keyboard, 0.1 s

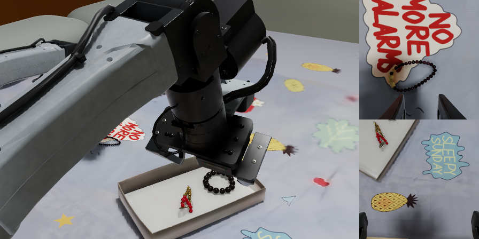R 45 302 407, 19 89 40, 89 2 -46, 97. L -209 495 885, 21 90 37, 88 -1 -47, 31. Camera 852, 0 49 87, 100 0 0

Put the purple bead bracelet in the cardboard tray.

L> a4 f13 w4 k1 q2 j1 x1
